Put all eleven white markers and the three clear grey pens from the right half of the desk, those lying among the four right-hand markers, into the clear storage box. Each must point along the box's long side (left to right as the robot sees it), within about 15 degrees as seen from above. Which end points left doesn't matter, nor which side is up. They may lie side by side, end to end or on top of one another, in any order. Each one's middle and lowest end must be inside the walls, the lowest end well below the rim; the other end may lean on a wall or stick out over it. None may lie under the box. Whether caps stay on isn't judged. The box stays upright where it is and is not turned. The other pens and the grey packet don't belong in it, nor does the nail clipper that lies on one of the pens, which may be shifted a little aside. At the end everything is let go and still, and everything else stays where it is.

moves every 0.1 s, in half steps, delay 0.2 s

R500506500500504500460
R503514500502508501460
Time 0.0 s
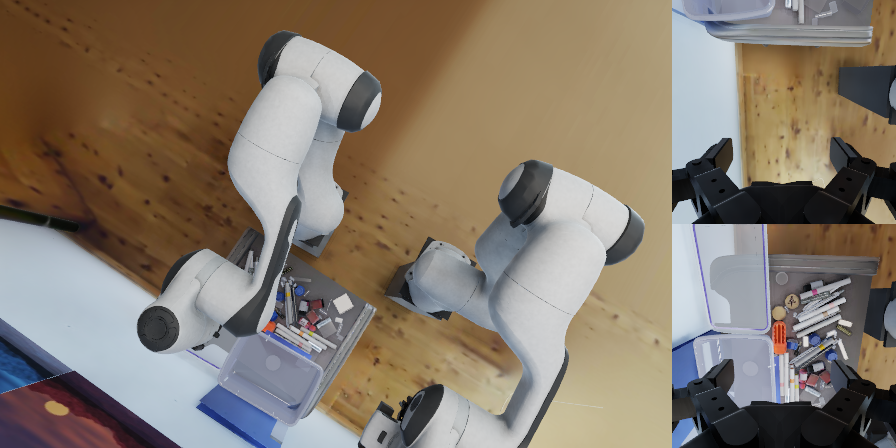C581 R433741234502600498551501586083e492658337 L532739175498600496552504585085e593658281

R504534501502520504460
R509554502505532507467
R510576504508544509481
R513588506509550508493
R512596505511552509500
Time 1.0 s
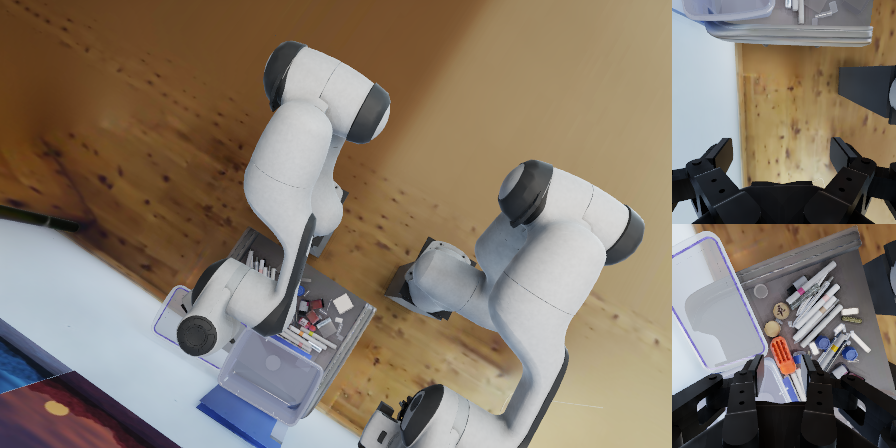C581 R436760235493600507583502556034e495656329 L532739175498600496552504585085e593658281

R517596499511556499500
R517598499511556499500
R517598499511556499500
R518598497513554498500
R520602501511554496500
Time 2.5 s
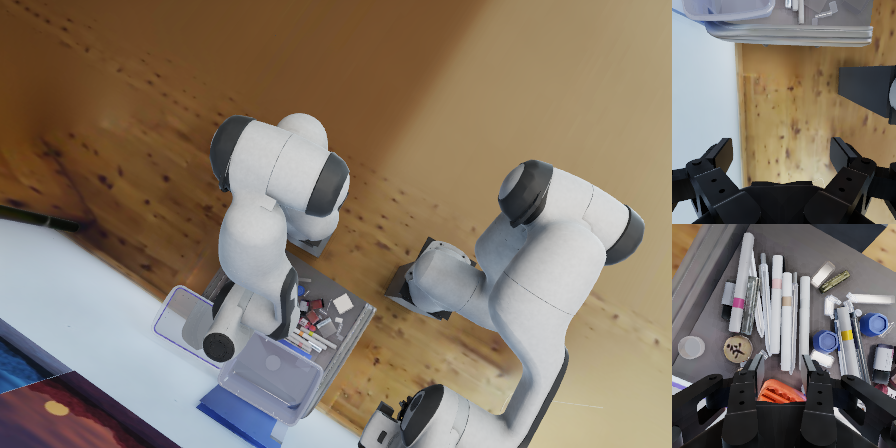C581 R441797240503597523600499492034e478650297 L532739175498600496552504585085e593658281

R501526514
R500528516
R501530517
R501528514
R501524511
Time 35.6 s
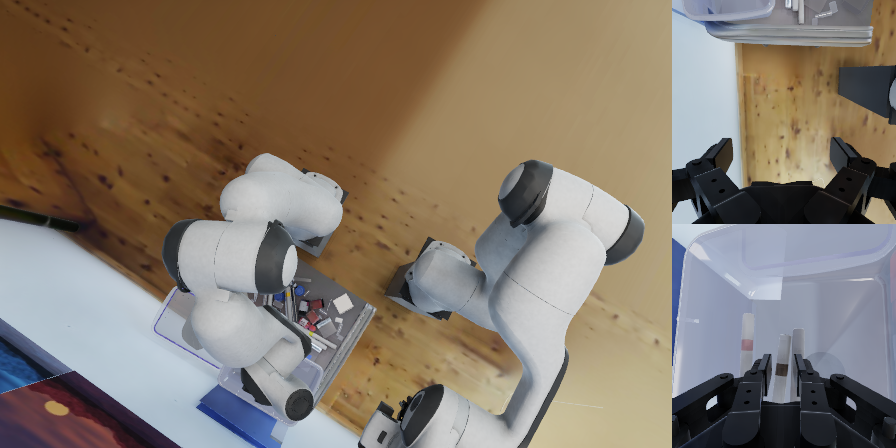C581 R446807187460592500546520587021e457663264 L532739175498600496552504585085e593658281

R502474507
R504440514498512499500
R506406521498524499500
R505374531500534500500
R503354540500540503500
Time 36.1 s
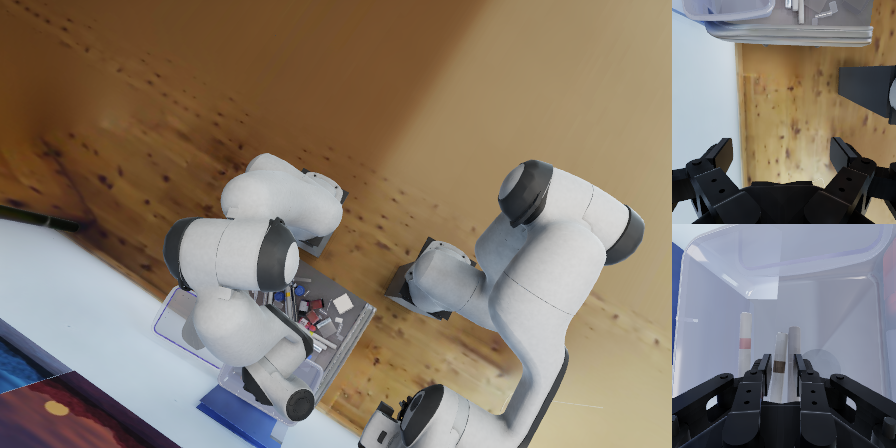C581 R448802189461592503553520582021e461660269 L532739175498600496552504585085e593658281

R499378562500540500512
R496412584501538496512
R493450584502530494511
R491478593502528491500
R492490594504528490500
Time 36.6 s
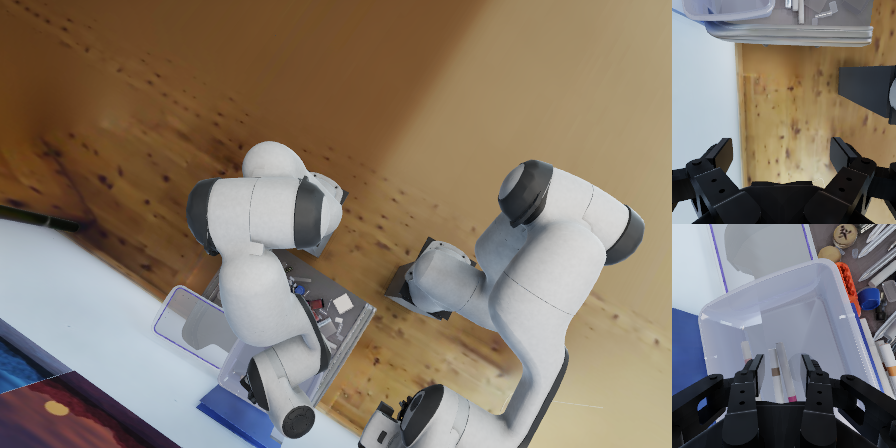C581 R449784200463592513572519566033e471653283 L532739175498600496552504585085e593658281

R495494594503528487500
R494494595502530486500
R491492596501532487500
R491490580499528489500
R491496574496532489500
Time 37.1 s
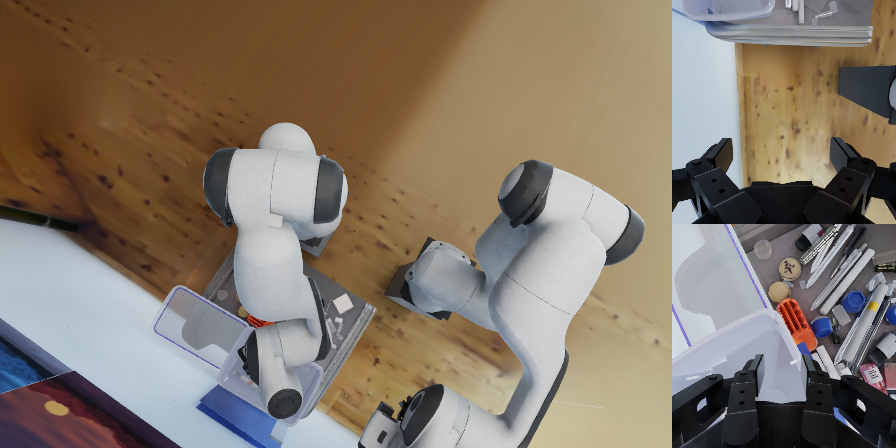C581 R449786217473593524586512549034e478651293 L532739175498600496552504585085e593658281

R494500571495536488500
R494510564495542488500
R494516556495546488500
R496522544494548489500
R497526534492550488500
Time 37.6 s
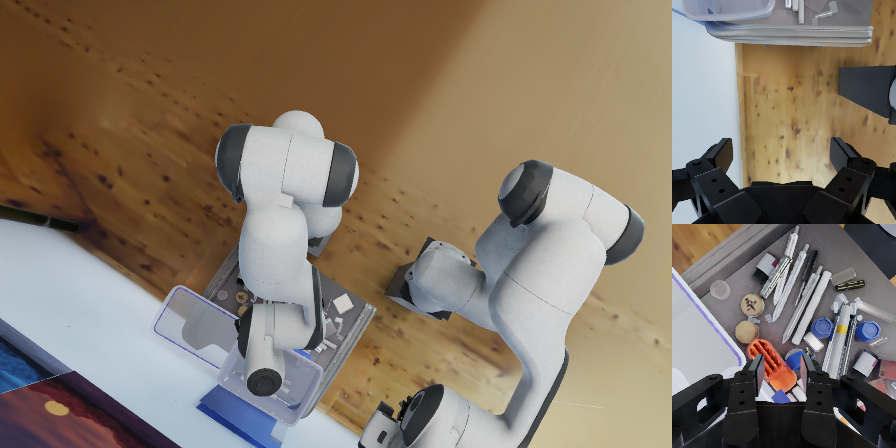C581 R448788230484594529595507529034e481650298 L532739175498600496552504585085e593658281

R496534531491550489500
R495542533489550488500
R496548531489540491500
R498550527491528492500
R501546520492518493500
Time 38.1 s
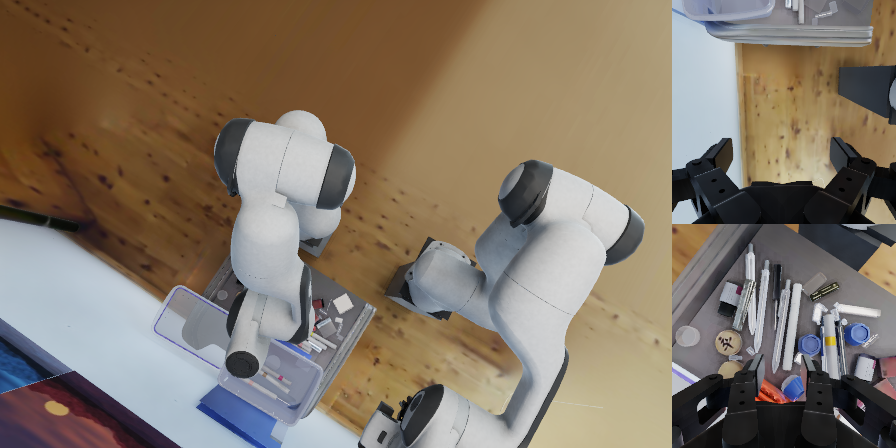C581 R447795241498595530600503498034e479650298 L532739175498600496552504585085e593658281

R505542510495512493500
R504536501495510493500
R501532496495508493500
R499526492494506495500
R498524490494504495500
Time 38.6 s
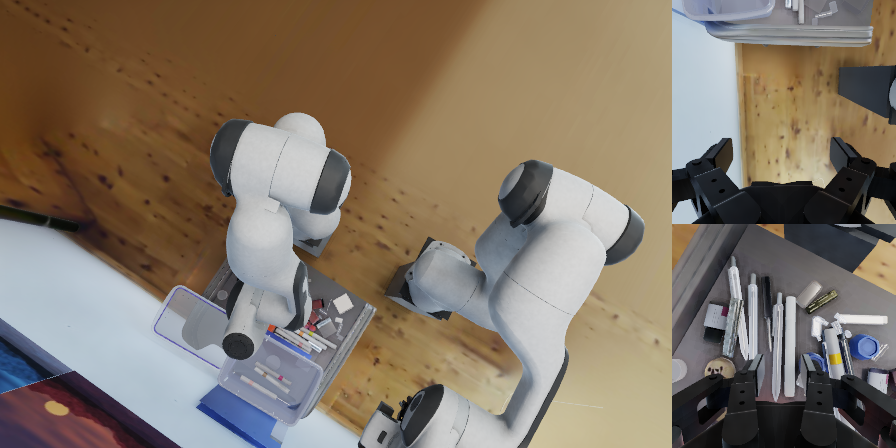C581 R447800246500595530600503492034e478650297 L532739175498600496552504585085e593658281

R498524493494504495500
R497524495494502495500
R495526496495502496500
R495522493495502496500
R496518489
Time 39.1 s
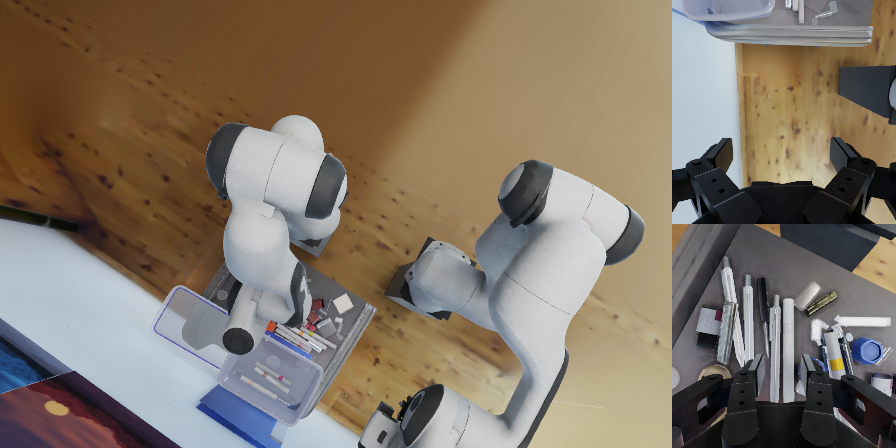C581 R448803247501596529600502491034e476650296 L532739175498600496552504585085e593658281

R495514485
R493512483
R493510483
R493510483
R493510486
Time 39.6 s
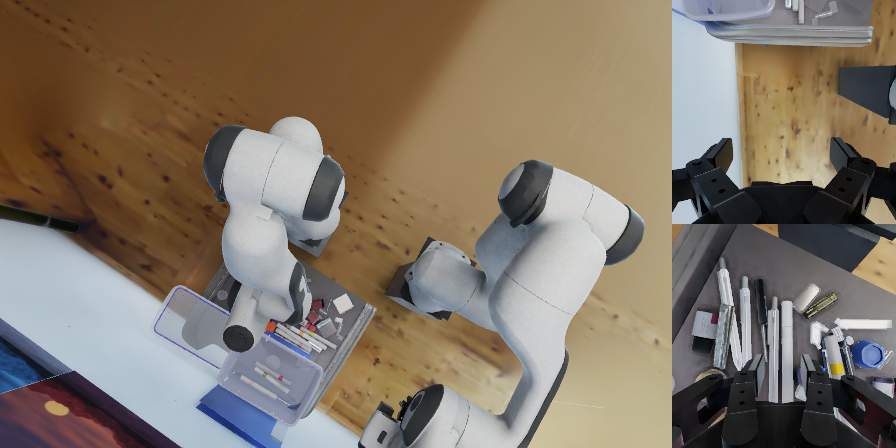C581 R448804247502596528600501490034e475650294 L532739175498600496552504585085e593658281

R495508490
R497504492
R497500492
R497498495
R498496499
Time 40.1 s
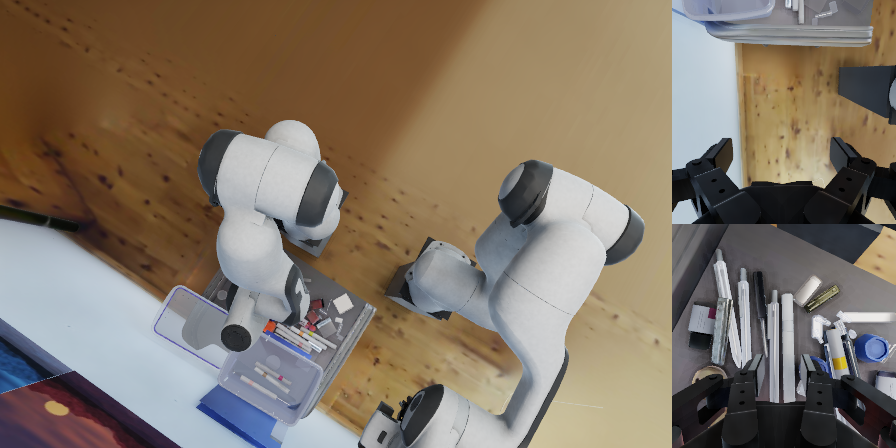C581 R447805246503596527599500489034e473650293 L532739175498600496552504585085e593658281

R499496502
R499496504
R499496504
R499496504
R499496504
R499496504
R499496504
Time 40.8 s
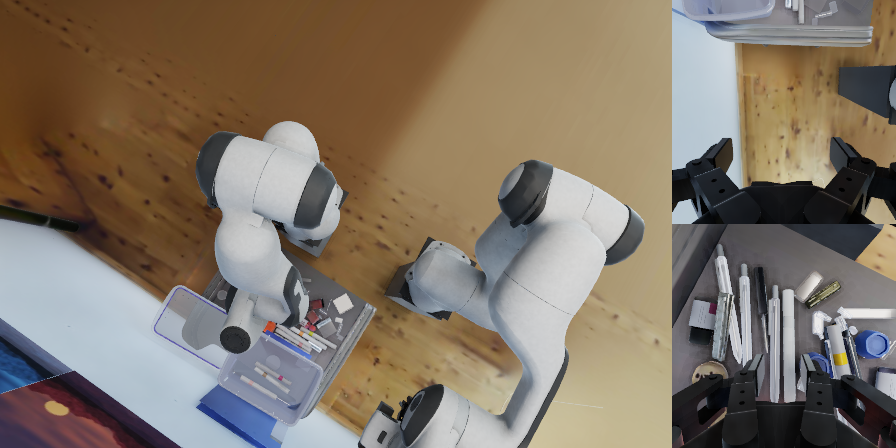C581 R447805246503596527599500490034e473650292 L532739175498600496552504585085e593658281

R500496503
R500496503
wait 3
R501498511
R500498521
R502506534
R503510542
R504512541
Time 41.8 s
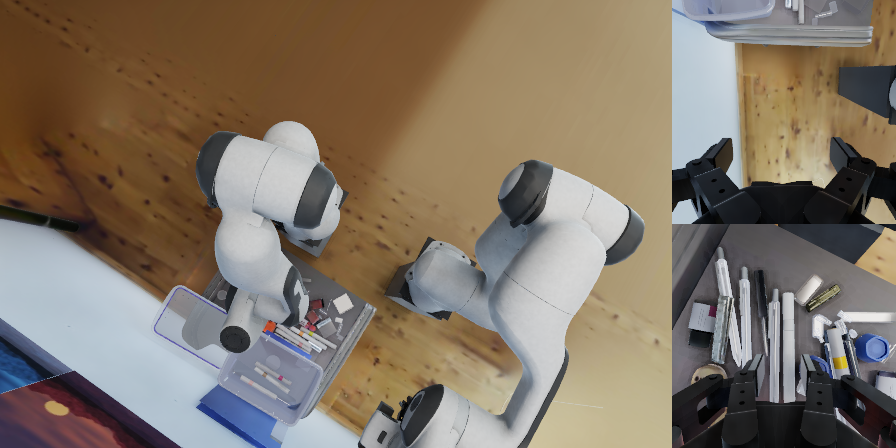C581 R447805247503596528600499490034e473650293 L532739175498600496552504585085e593658281

R501516530
R500518518
R498520511
R498520506
R499522504
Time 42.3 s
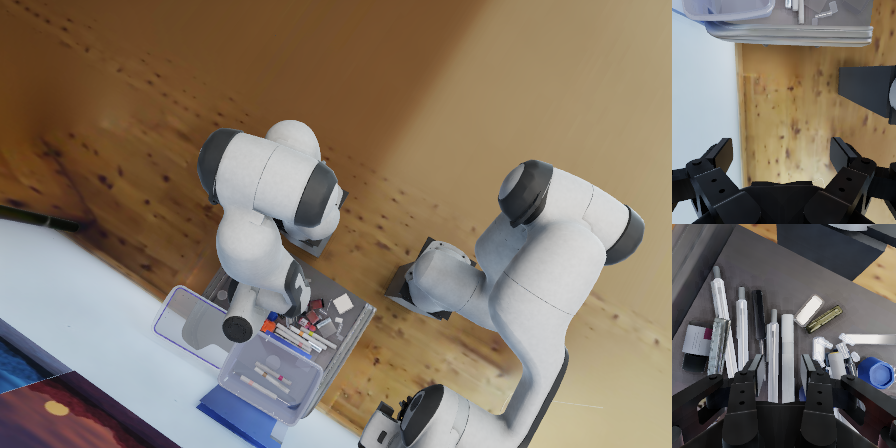C581 R448808253503596529600499491034e473650293 L532739175498600496552504585085e593658281

R503526503
R507526501
R510528501
R511528499
R513526498
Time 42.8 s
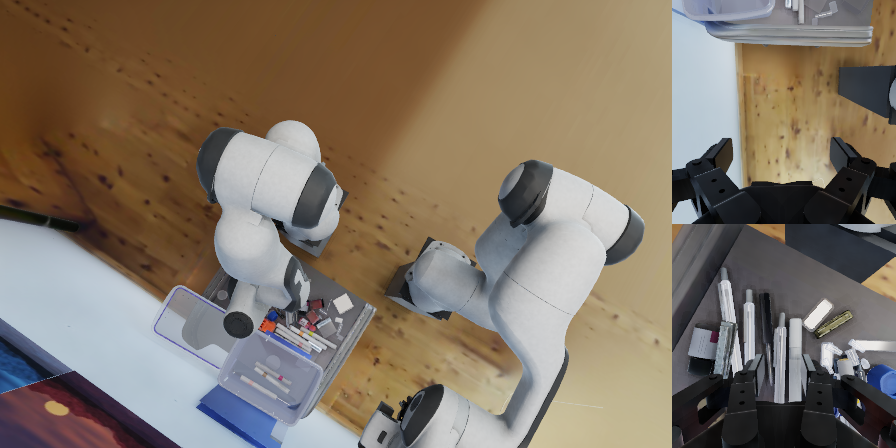C581 R446809254501596528600501492034e472650293 L532739175498600496552504585085e593658281

R511524496
R511522496
R510520495
R510520495
R510518498
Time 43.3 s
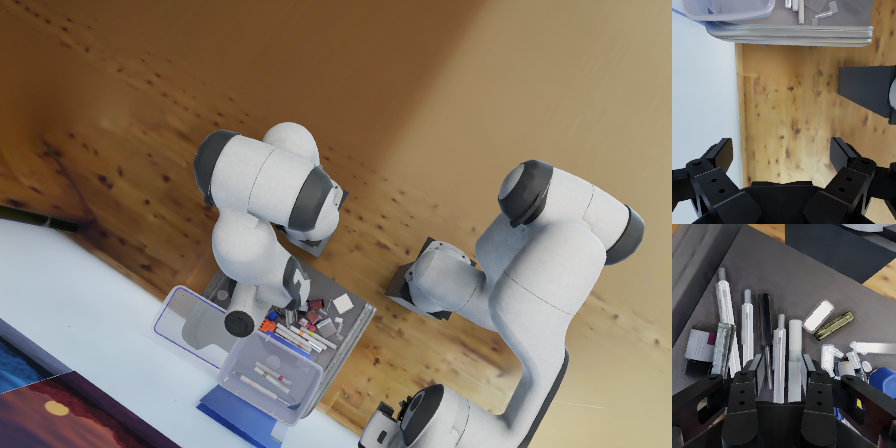C581 R447810254501596528600501492034e471651292 L532739175498600496552504585085e593658281

R508514499
R504508498
hold
hold
hold
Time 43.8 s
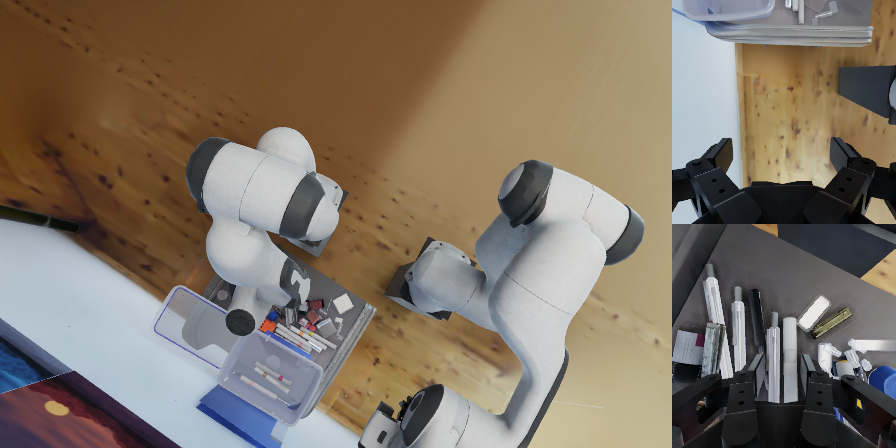C581 R448812254503596527599500490034e469651289 L532739175498600496552504585085e593658281

hold
hold
hold
hold
hold
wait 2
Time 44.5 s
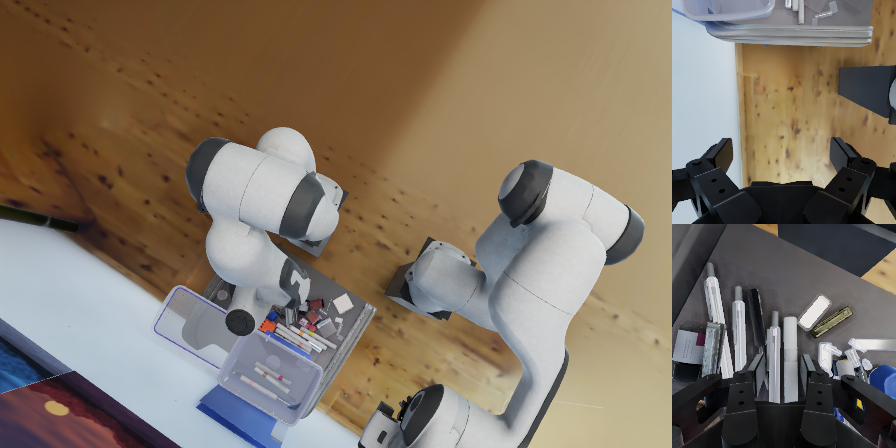C581 R448812254503596527599500490034e468651289 L532739175498600496552504585085e593658281

hold
hold
hold
hold
hold
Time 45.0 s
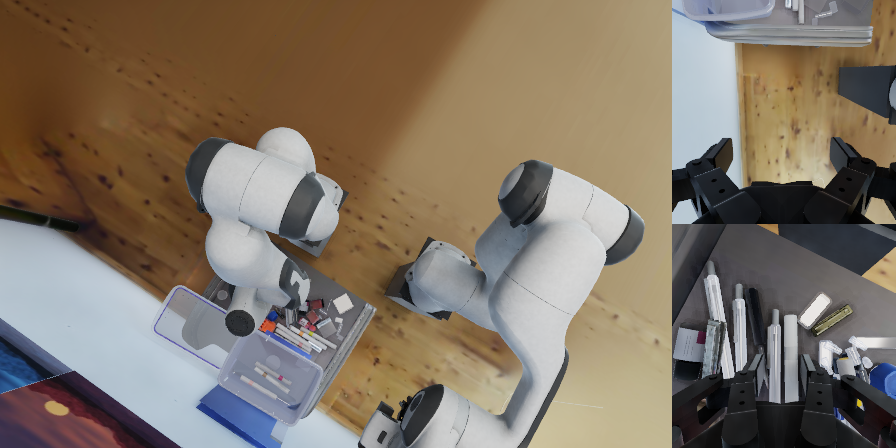C581 R448812254503596527599500490034e468651289 L532739175498600496552504585085e593658281

R502500501500498500466
R502500501500498500466
R503500503500498500469
R505498504500500500479
R505498507500500500480
R503498505500500500480
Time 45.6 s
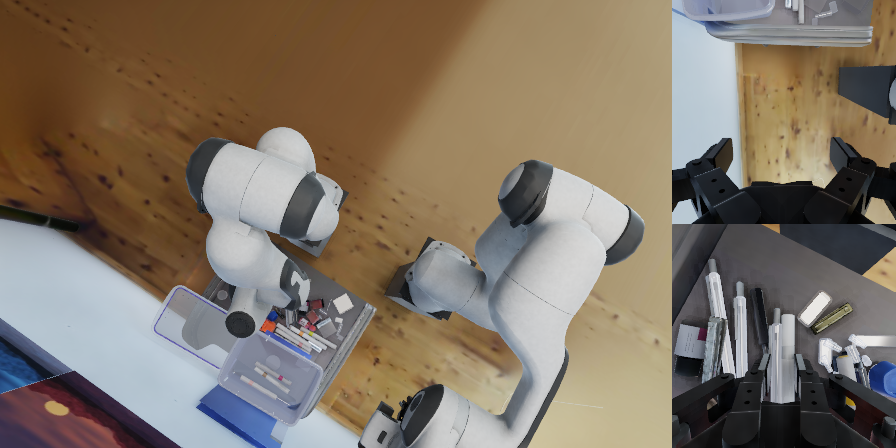C581 R447812253502596527600500491020e469651289 L532739175498600496552504585085e593658281

R503498505
R503498505
R503498505
R503498505
R503486505
R503476505
R503450505
R500424503
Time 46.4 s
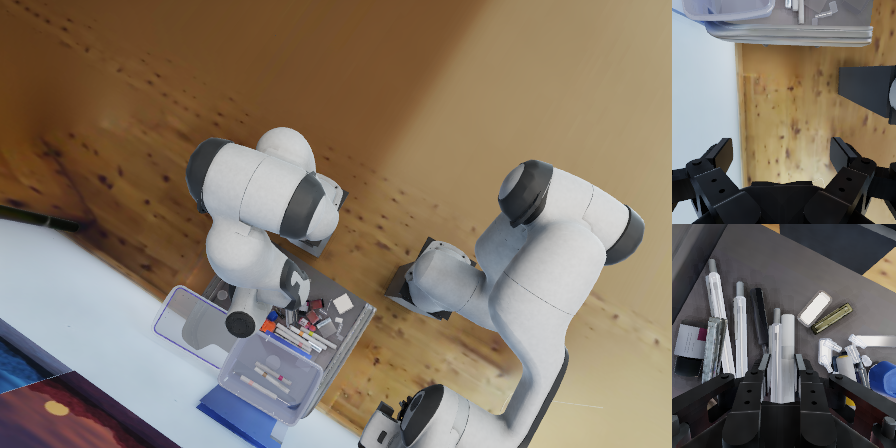C581 R448812253503596527600500490020e470651291 L532739175498600496552504585085e593658281

R494392479497484503490
R490368454495472506490
R490360438492466506490
R493364435490466505490
R498392451490474502490
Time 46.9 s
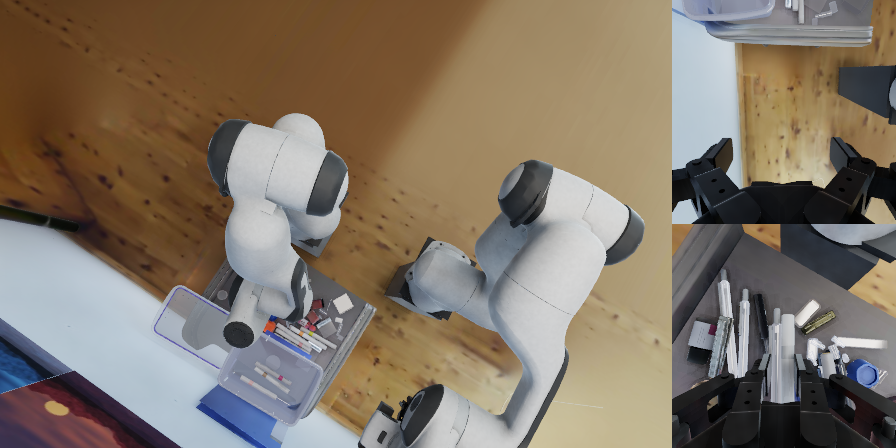C581 R449798249500595531600499500020e479650300 L532739175498600496552504585085e593658281

R499420467493482499490
R502452486494490498490
R503472497495494496490
R503482503495498496490
R502482504
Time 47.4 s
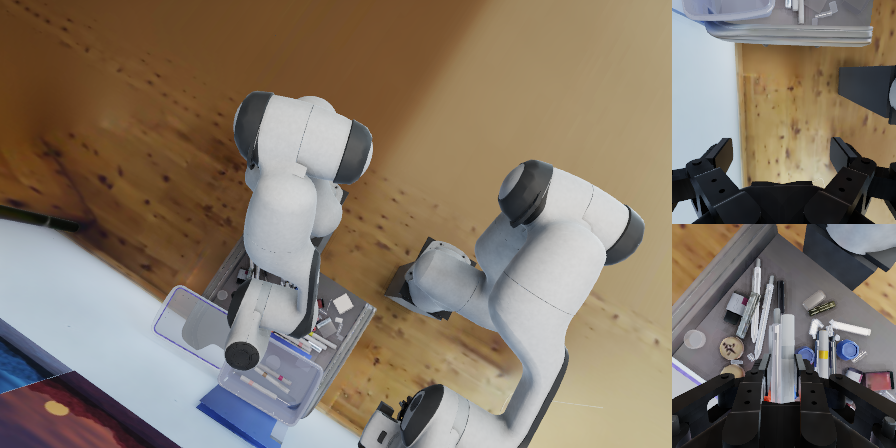C581 R448786242494595529599502513020e487650309 L532739175498600496552504585085e593658281

R502482504
R502482504
R502484501
R502486501
R500490503
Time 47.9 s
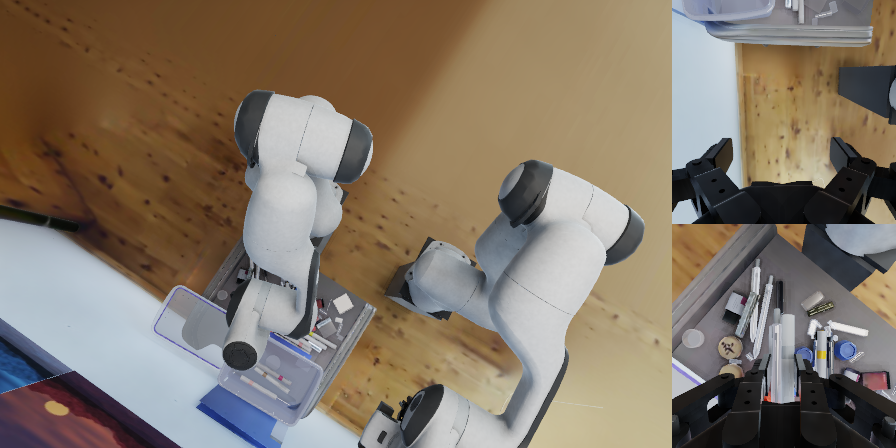C581 R448785242496596529599500513020e487651310 L532739175498600496552504585085e593658281

R502496504
R500502506
R500506506
R500506503
R500506500
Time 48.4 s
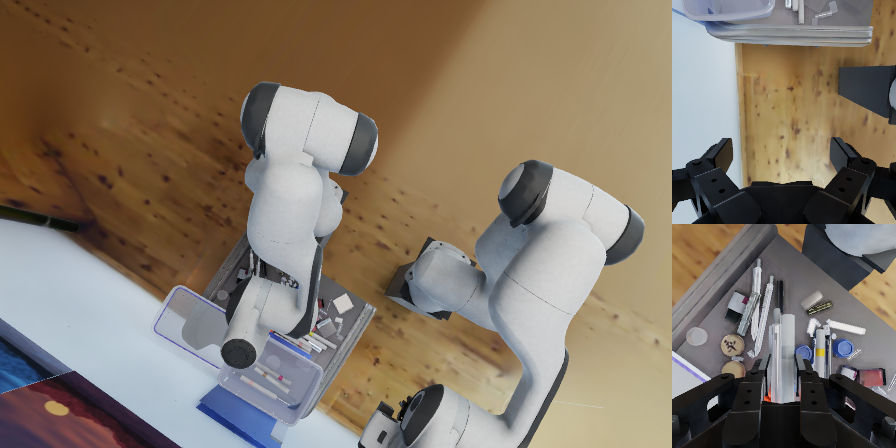C581 R448783242496596527599501513020e489651313 L532739175498600496552504585085e593658281

R500504497
R498502496
R498502496
R498502496
R498502496
R498502496
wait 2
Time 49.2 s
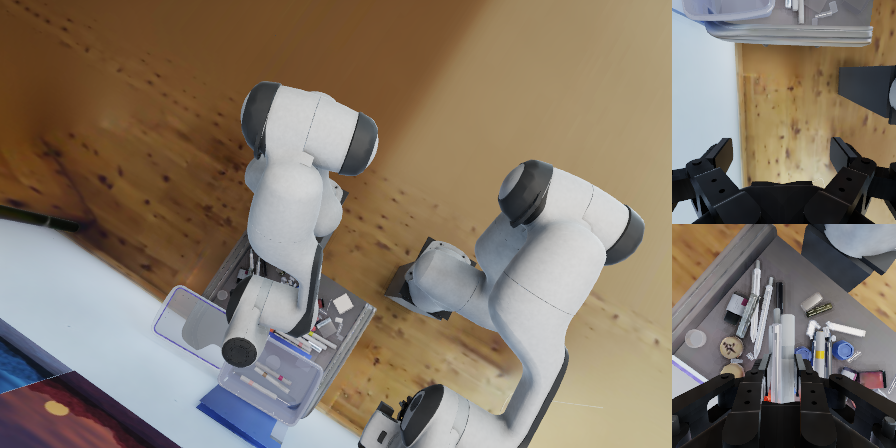C581 R448783242496596527599501513020e489651313 L532739175498600496552504585085e593658281

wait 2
R501502490500496500490
R501502477500490500490
R502502449500478500490
R503500423502466501490
R505502430504470501490
R504506419506466502490
